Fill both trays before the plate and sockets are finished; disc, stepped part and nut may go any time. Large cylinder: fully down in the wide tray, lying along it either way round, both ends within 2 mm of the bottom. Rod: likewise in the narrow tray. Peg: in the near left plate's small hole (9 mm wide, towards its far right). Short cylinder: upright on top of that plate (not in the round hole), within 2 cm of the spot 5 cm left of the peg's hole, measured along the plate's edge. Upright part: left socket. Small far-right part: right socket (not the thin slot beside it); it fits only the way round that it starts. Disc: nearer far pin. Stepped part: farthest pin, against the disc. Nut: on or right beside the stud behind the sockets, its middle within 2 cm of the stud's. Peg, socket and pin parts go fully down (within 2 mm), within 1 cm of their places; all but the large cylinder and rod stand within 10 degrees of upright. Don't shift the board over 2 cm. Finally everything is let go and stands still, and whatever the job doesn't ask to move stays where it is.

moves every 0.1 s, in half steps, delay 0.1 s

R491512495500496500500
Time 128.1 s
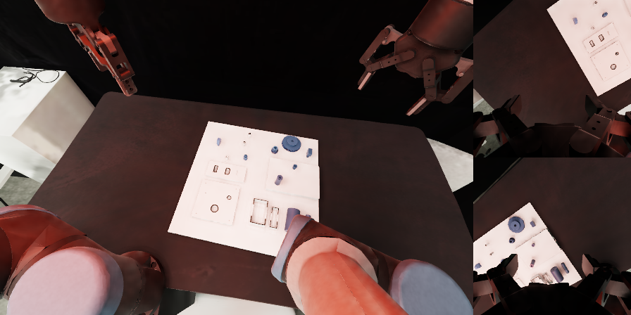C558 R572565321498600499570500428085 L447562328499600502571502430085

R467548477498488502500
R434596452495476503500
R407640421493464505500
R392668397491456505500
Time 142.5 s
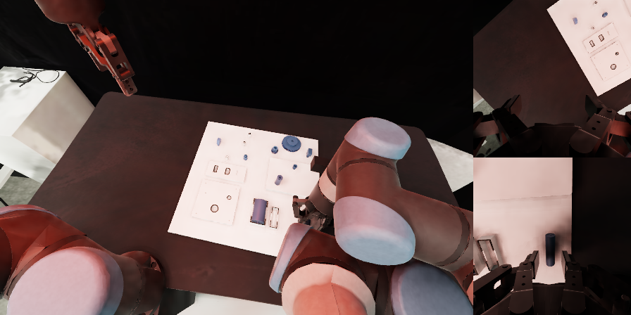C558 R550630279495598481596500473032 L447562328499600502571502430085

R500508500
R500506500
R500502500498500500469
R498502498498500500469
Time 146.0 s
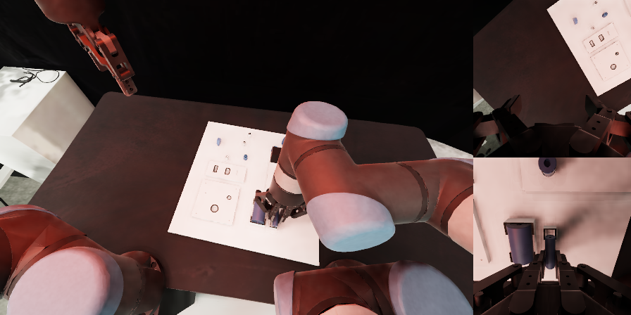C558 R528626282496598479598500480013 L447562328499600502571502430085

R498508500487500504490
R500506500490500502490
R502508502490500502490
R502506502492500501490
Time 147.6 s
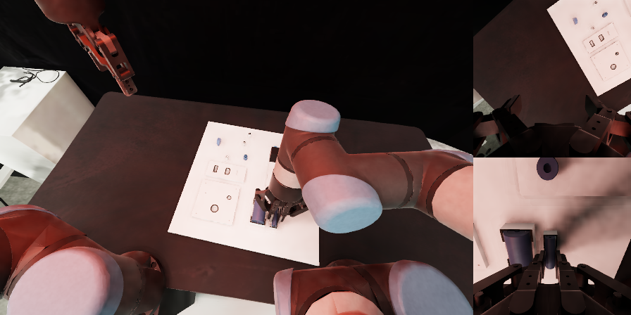C558 R528629283495596474598500480013 L447562328499600502571502430085

R500502498512500498490
R500502498510500498490
hold
hold
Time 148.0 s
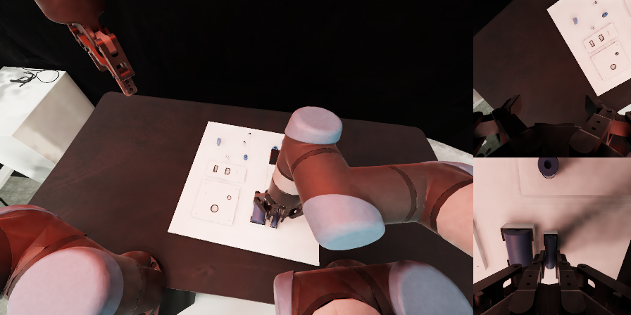C558 R528629283496598479598500480013 L447562328499600502571502430085

hold
R500500500500500500514
R500500500500500500505
R500500500500500500505
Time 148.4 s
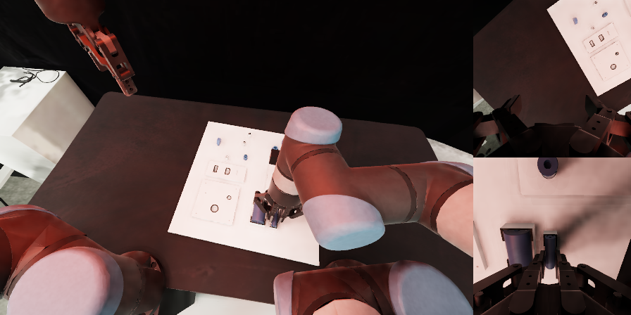C558 R528629283496598479598500480022 L447562328499600502571502430085

hold
R500496500
R500494500
R500490500
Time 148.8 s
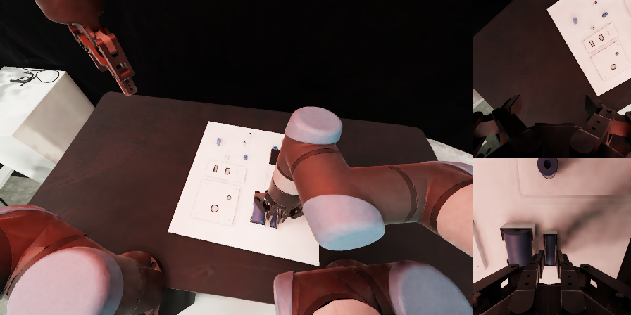C558 R528629283496598479598500480018 L447562328499600502571502430085

R500488500
R508458517500500500512
R515432535500500500512
R525414552500500500511
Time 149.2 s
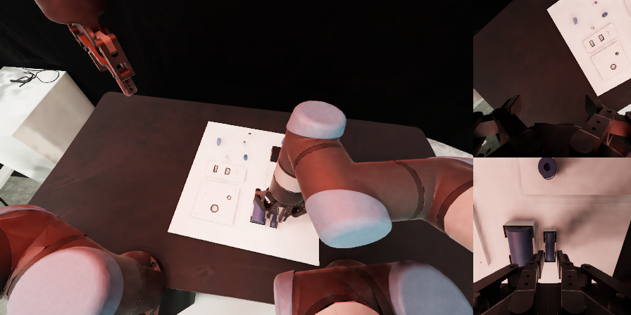C558 R529624284496598479598500480025 L447562328499600502571502430085

R528420557
R531424561
R531424563
R520452539
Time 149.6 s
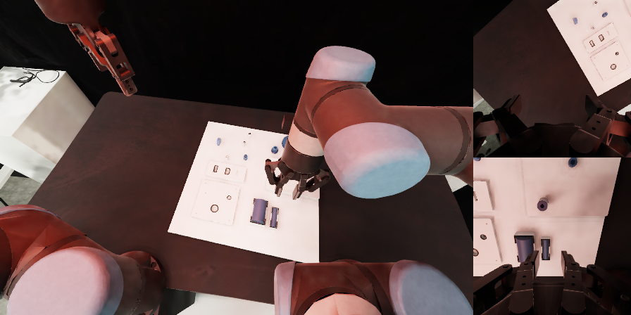C558 R534610295496598479598500480030 L447562328499600502571502430085

R510480518
hold
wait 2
R505504509502500500500
R510518530506500501500
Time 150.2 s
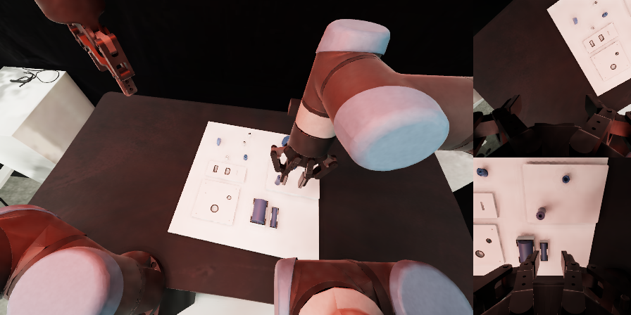C558 R536605298496598480598500480030 L447562328499600502571502430085

R520538556512500500500
R530556573516500498500
R539564581521500495500
R541566579521500495500
